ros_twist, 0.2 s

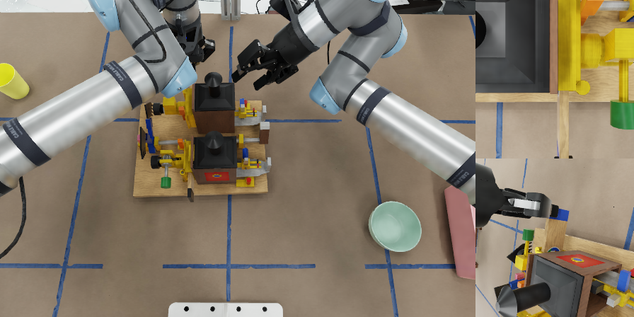R 589 -43 206, -17 68 -71, 17 -69 -70, 71. L 692 94 126, 0 1 -100, -3 100 1, 8. Camera 187 -18 796, 35 -1 -94, 0 -100 1

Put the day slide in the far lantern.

right_twist: {linear: {x: 0.000, y: 0.000, z: 0.000}, angular: {x: 0.00, y: 0.00, z: 0.00}}
right_gripper: {position: 0.072}
left_twist: {linear: {x: -0.013, y: -0.001, z: -0.001}, angular: {x: 0.00, y: 0.00, z: 0.00}}
left_gripper: {position: 0.000}
